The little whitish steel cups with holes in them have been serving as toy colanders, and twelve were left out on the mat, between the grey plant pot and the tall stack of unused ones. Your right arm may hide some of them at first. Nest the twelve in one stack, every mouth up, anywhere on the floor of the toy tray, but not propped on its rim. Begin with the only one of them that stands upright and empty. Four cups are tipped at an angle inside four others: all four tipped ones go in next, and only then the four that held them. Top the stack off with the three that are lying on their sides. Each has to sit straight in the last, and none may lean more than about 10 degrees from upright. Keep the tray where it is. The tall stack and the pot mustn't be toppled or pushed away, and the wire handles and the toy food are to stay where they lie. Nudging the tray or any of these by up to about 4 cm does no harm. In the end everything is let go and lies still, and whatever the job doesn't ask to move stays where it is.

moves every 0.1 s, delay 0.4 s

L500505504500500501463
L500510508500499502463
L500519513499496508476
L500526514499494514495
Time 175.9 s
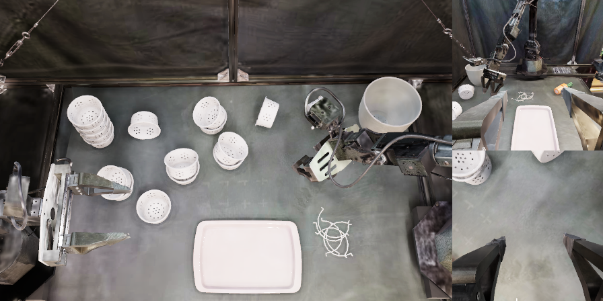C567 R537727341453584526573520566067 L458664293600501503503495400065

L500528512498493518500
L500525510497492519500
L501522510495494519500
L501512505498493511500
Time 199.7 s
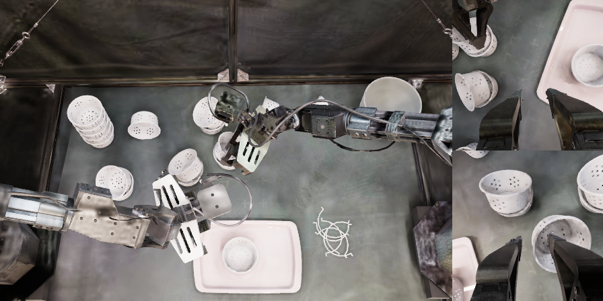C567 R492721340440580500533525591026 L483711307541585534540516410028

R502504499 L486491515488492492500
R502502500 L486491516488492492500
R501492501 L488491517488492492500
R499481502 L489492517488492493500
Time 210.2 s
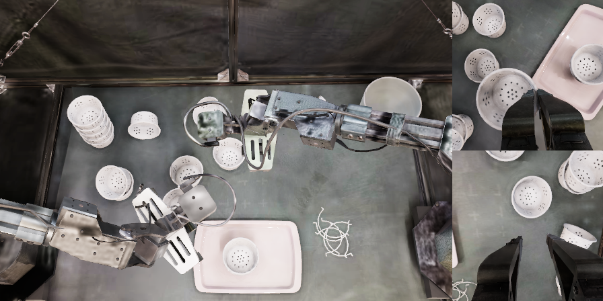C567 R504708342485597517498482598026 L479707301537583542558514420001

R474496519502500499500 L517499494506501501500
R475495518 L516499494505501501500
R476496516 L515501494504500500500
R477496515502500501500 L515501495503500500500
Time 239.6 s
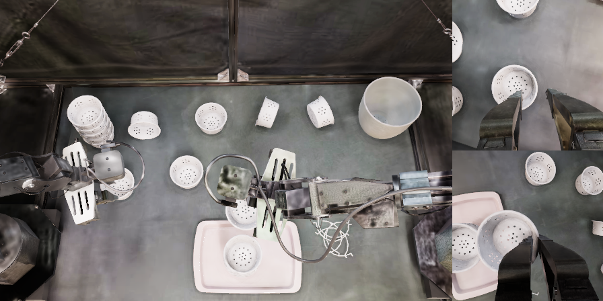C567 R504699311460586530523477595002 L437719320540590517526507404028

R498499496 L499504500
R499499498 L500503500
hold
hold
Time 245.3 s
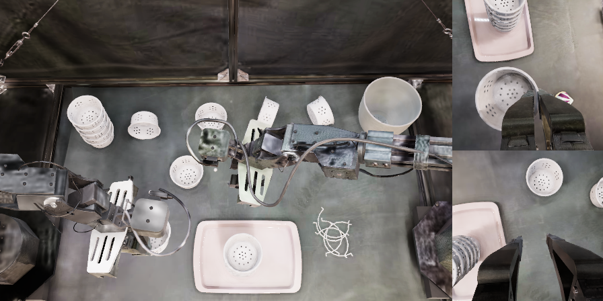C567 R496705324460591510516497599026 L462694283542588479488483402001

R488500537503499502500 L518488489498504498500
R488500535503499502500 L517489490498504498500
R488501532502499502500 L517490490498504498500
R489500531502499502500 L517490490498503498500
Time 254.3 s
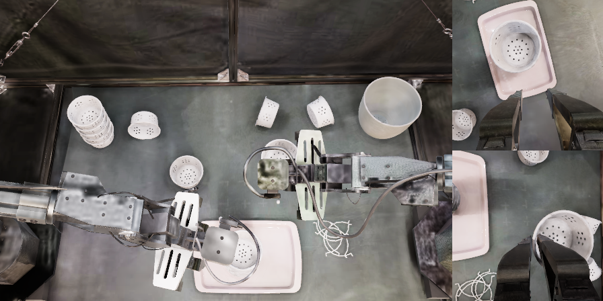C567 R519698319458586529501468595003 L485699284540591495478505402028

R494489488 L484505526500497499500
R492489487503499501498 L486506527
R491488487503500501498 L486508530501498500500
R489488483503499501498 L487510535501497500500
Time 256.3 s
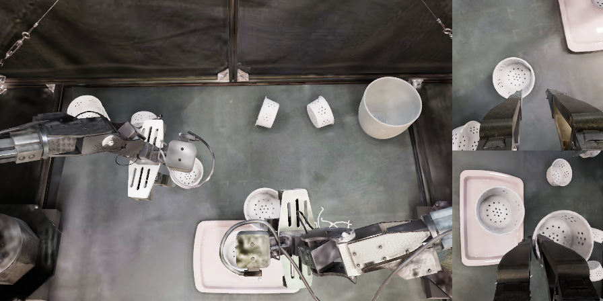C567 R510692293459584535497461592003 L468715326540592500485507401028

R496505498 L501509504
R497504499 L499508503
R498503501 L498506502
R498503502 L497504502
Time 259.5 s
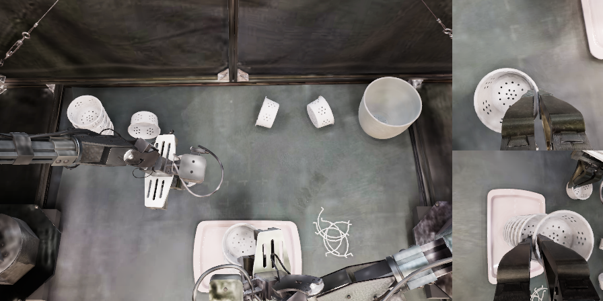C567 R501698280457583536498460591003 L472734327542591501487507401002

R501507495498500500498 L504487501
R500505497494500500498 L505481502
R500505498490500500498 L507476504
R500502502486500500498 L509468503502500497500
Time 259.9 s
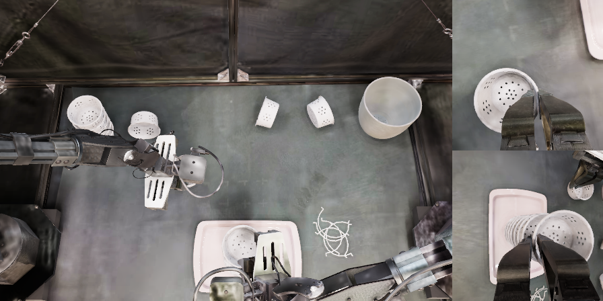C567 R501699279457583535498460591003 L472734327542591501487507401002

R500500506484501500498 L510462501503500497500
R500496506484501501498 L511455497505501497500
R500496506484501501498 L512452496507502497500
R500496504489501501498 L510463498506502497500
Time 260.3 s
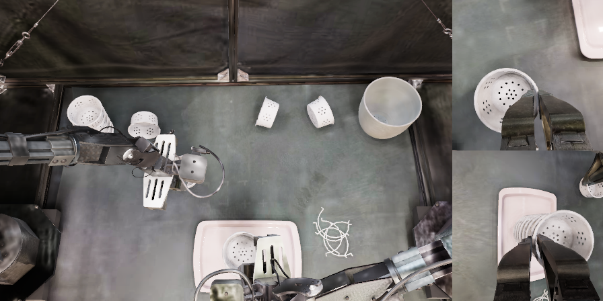C567 R501702276458586529496467594003 L472730325540592499486505401002

R500495504494501501526 L511463498506501498500
R500495502498501501526 L511460497506501498500
R500495502499500501519 L511465497505501497500
R500495502 L512463496506502497500
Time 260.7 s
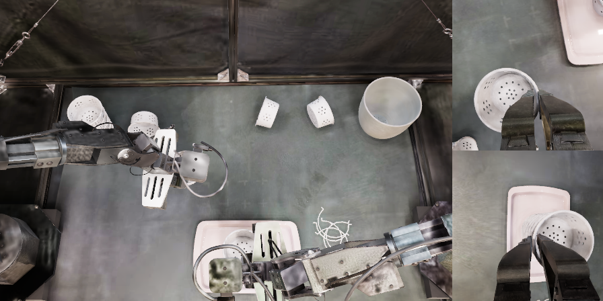C567 R501703278459590513496484599003 L474718323540592502485509402002

R500495502 L513459494506501497500
R500496502 L512464496505501497500
R498489501 L513463492506502496500
R497481500 L514459491507501497500
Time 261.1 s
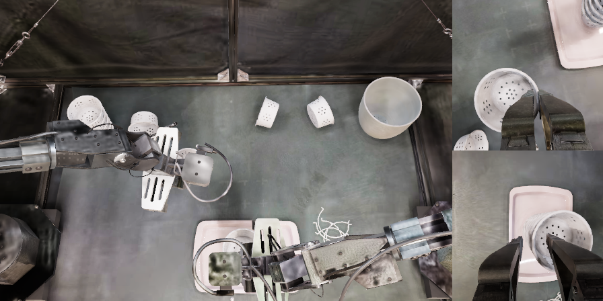C567 R501703278459591511497487599025 L476709320539592506483513402002

R501473497 L518454486507501496500
R504468494 L519453484507502496500
R517474488498501501500 L517460486506502497500
R527481482498501500500 L516465487506501497500
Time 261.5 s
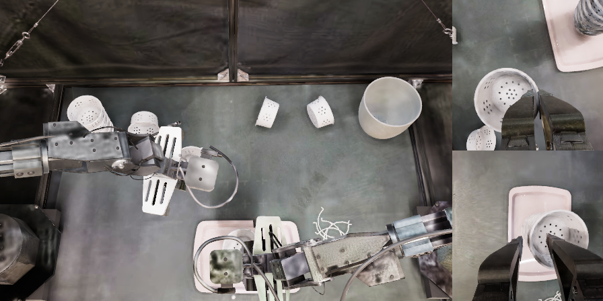C567 R501702278459591511497487599025 L478700317539591510481518403002

R523491483 L512475493504500497500
R528500487498501498500 L511481494503500497500
R534504492497502498500 L512484495503500498500
R530504494498502498500 L511487495503500498500
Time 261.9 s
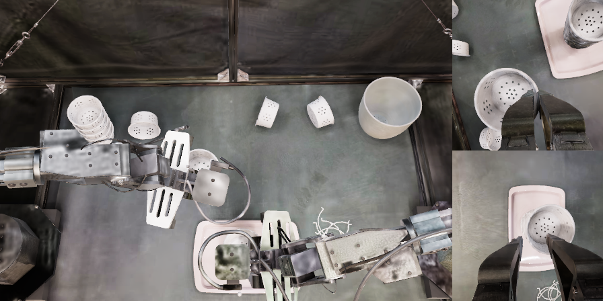C567 R505693278459591511499488599025 L483688310540590515479525405002

R530507498498501498500 L512488493503500498500
R534510503498501497500 L513489492503500498500
R535511510497502497500 L514490489503500498500
R533512515497503497500 L514491488503500498500
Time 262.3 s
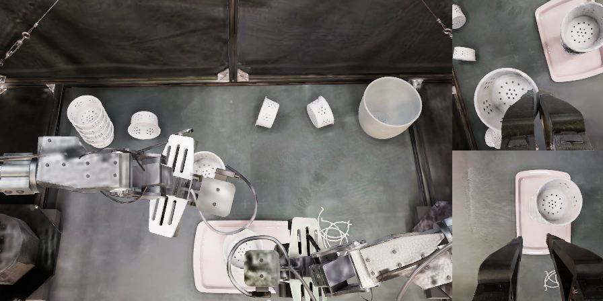C567 R515691274460591509501491600025 L485683306541590517478528407002

R528513521497503497500 L514495488503500498500
R524513523498502497500 L513498489503500498500
R520513523498502496500 L512500490502500498500
R518512522498502497500 L511501492502500498500
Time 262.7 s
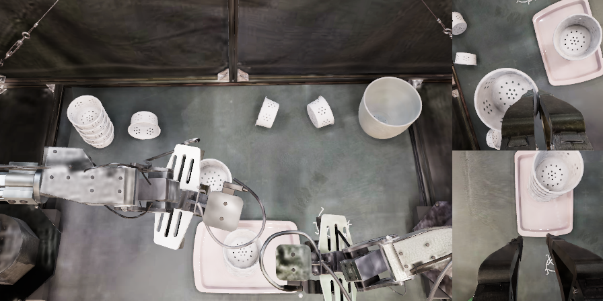C567 R527693276462592507502494600025 L488681302541589519477530408002

R516513520498502497500 L511502493502500497500
R514511519498502497500 L511503494502500497500
R513511517498502497500 L509505495
R512511516498502497500 L506506496
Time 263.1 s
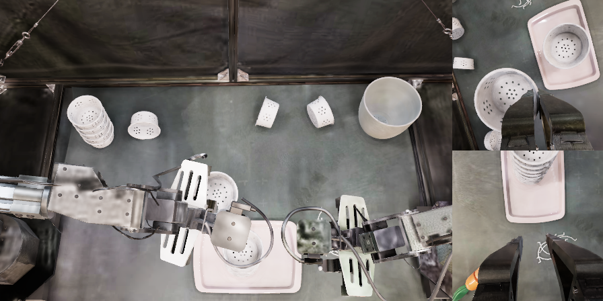C567 R535696284464593505505496600025 L490683297541589521476532408002

R508510511498501497500 L504505499
R507509508499501497500 L504504500
R507509506 L504503501
R507508505 L503503501
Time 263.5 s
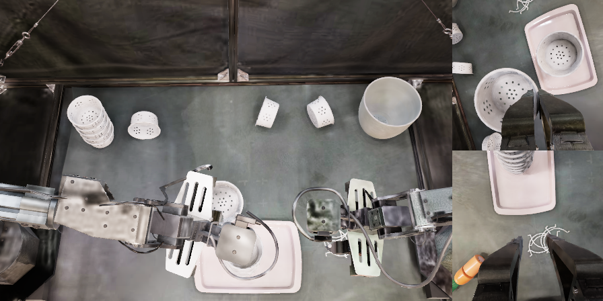C567 R540698291465594504507499600025 L492685294542588522476534409002

R505508505 L503502501
R506508504 L503502500
R506508504 L504502500
R507508504 L504503500
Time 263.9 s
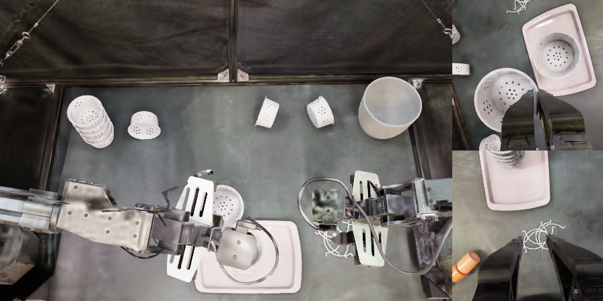C567 R542699294466594503508499600025 L493687293542588522476534409002

R505508502 L504502501
R503507501 L504500502
R501506500 L504499502
R500506499 L504498503
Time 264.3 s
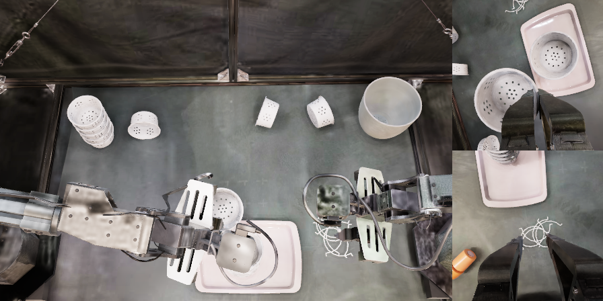C567 R544700296466594503508499600026 L492688292542588522476534409002

R500506499 L504498503
R500506499 L504498503
R500505499 L503498503
R500504500 L502498502
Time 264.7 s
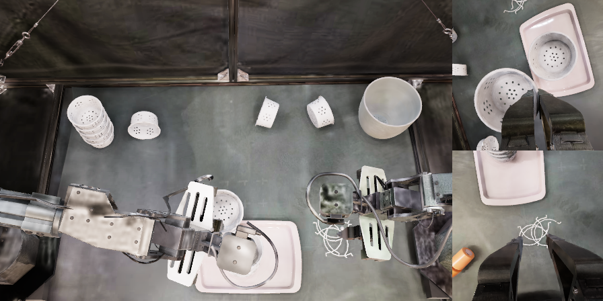C567 R545700297466594503508499600026 L493689292542588522476534409002

R500502500 L502499501
L501499502
L501498501
hold
hold
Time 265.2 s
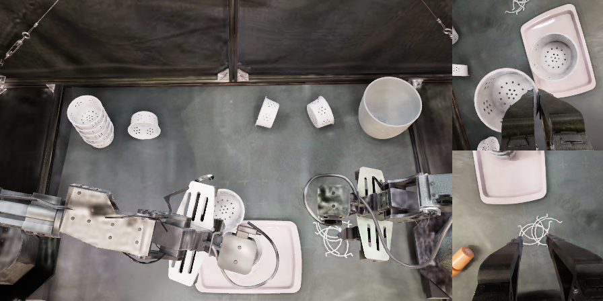C567 R545702297467595503508500600026 L493689292542588523476535409002

L506500493499500500500
L512500486499500501500
L517502477498499502500
L520504469497500503500
L516506470498501503500
L512508475
L506510483
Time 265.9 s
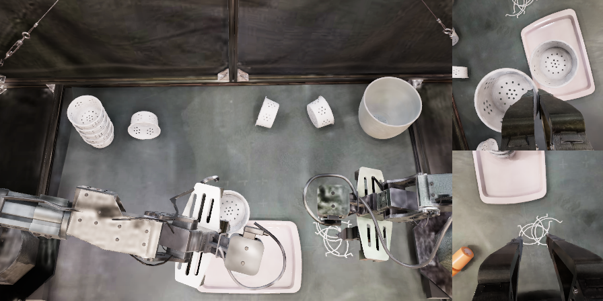C567 R545702297468595503508500600026 L496689291542588522478534409002

L502511488
L501508492
L499508493
L497507495
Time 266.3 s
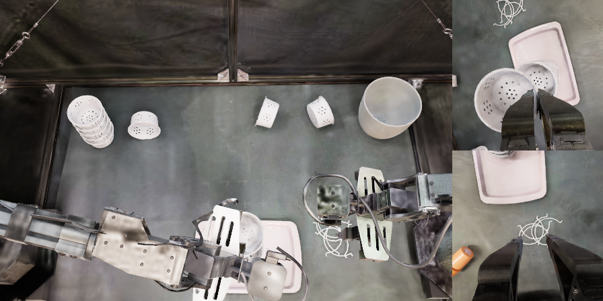C567 R545702297468595503508500600026 L502692282539590521477531408002

L497505496
L496503497
L496503498
L496503498
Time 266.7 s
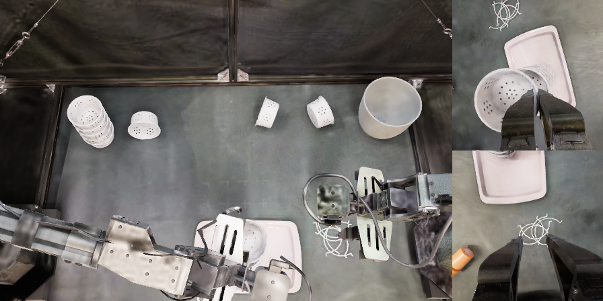C567 R545702297468595503508500600026 L503694280540589520477531408002

L497503497
L497505496
L498506496
L499506495499500500500
L500507495498500500500
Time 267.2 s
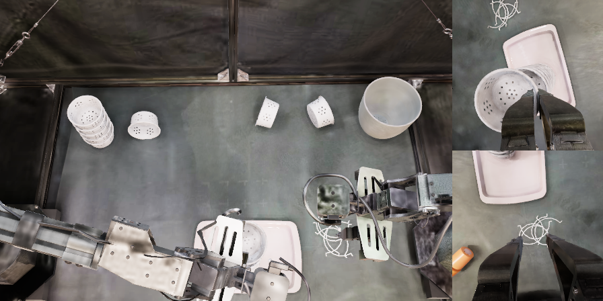C567 R545702297468595503508500600026 L502695280540589520477531408002

L500506496493500500500
L500506498490500500500
L500504502486500501500
L500501508484499500500
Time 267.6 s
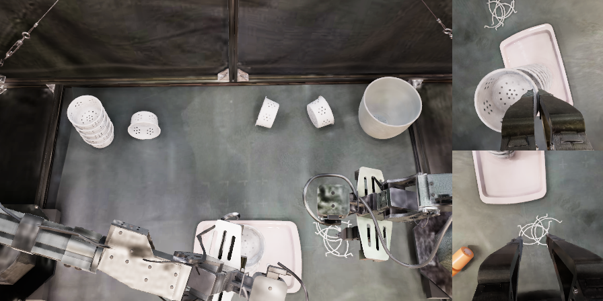C567 R545702297468595503508500600026 L502696278540589520477531408002

L500497507483499500500
L500495506484499499500
L499496504489499499528
L500495504495499499528
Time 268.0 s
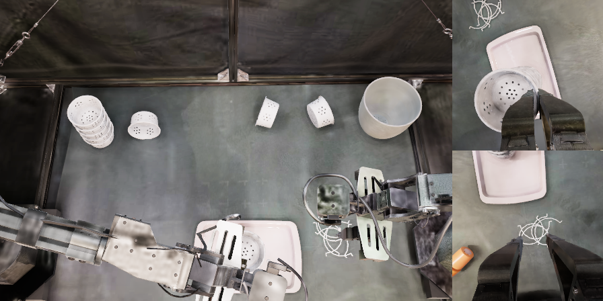C567 R545702297468595503508500600026 L502700277539592508475519405002

L500494503498499499519
L500493501
L500493501
L500493502
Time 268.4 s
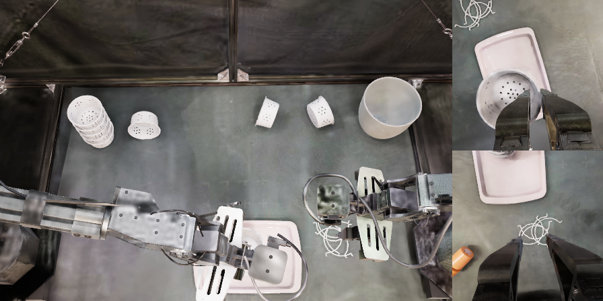C567 R545702297468595503508500600026 L502700278538592495476504403017

L500493501
L502487501
L504481501
L503475503
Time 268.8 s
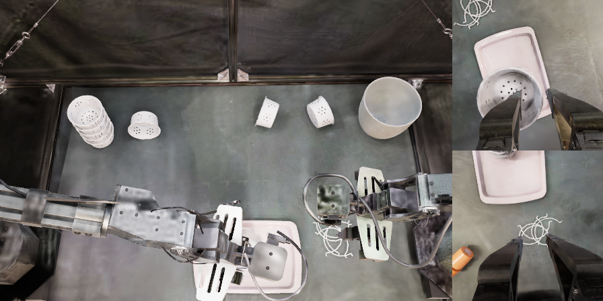C567 R545702297468595503508500600026 L502700278538592494477503403028

L501472505
L498476516500500498500
L498481527
L498489538500500496500
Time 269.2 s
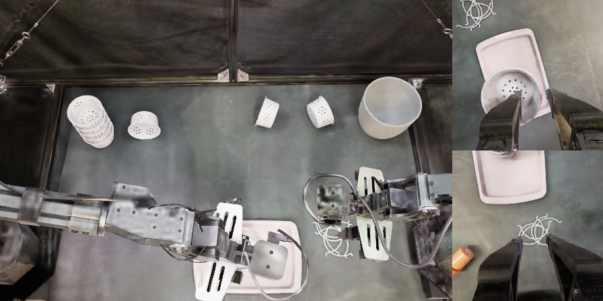C567 R545702297468595503508500600026 L502697278538592494476503403028

L498496543500500494500
L496501543500501494500
L497503528500500496500
L497507527500500496500
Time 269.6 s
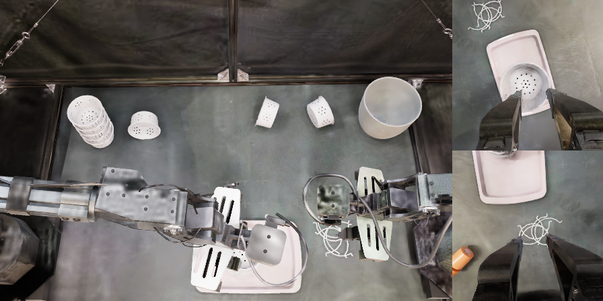C567 R545702297468595503508500600026 L501689284539592494475504403028

L498509529500501495500
L497511538500501494500
L498508532500499495500
L498510531499499495500
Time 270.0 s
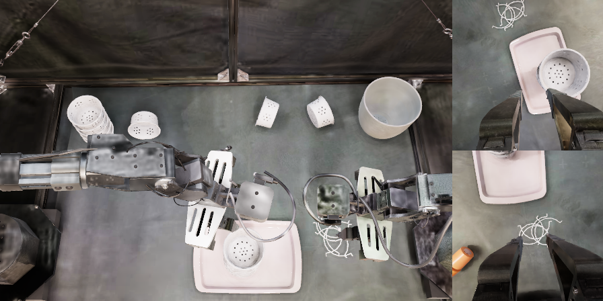C567 R545702297468595503508500600026 L500689297545589494475506403028

L498513531500501495500
L497515537500501494500
L498512528499499496500
L498515527499499496500
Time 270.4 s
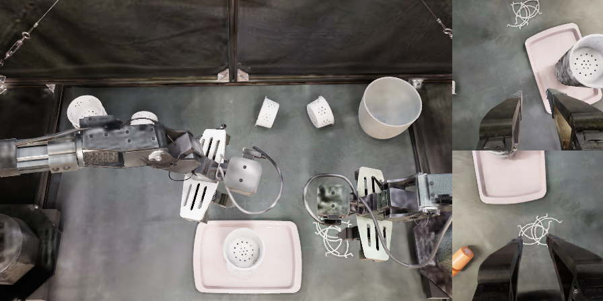C567 R545702297468595503508500600026 L499691309551586494473509404028

L499519528499500495500
L498521532499500496500
L497526537498499496500
L498527536498500496500
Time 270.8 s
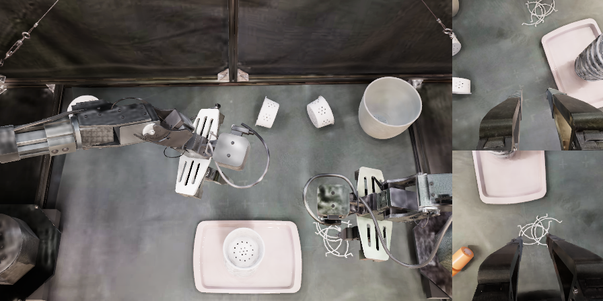C567 R545702297468595503508500600026 L498693320557582494472513405028

L498525528497499497500
L498526528497499497500
L499528530497500496500
L499525521497500498500
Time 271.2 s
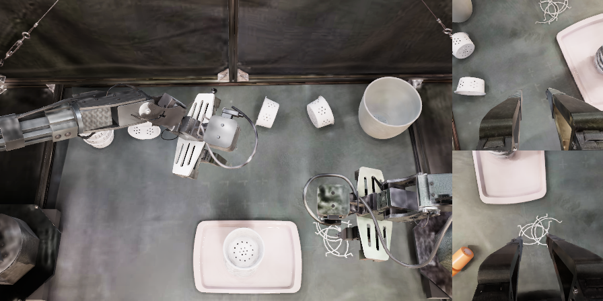C567 R545702297468595503508500600026 L498697331563577494470517406028

L498524524497499498500
L499525525497500497500
L500527528498500496500
L500525531497499495500
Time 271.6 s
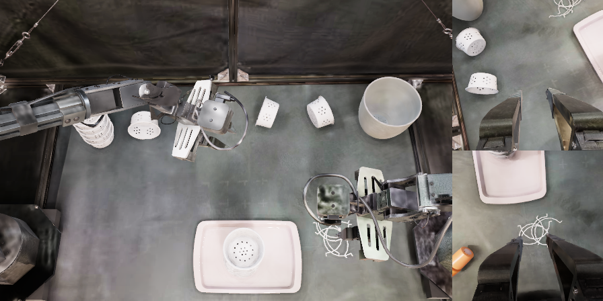C567 R545702297468595503508500600026 L497702341568573493470519407028

L502524527497499495500
L503523524497500495500
L503523522497500496500
L503522521497500497500
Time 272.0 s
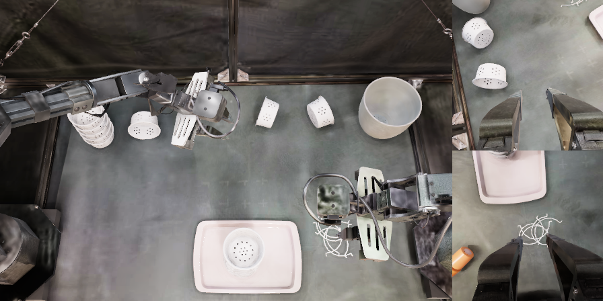C567 R545702297468595503508500600026 L496709350571570492469521407028

L504521519497500497500
L504522517498500498500
L506521514
L506520512
